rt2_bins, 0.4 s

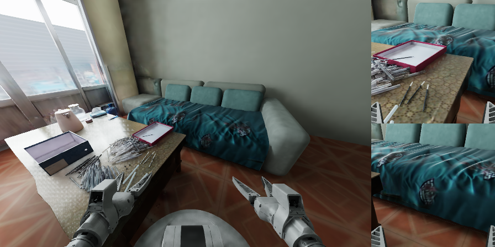R 333 -257 133, 93 0 -37, 0 -100 0, 119. L 344 245 156, 94 -3 -34, -3 -100 1, 119. Base. Camera 37 23 593, 87 0 -49, 0 -100 -1

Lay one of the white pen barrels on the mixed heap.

0 128 128 128 128 128 128 2 128 128 128 128 128 128 2 143 124 126
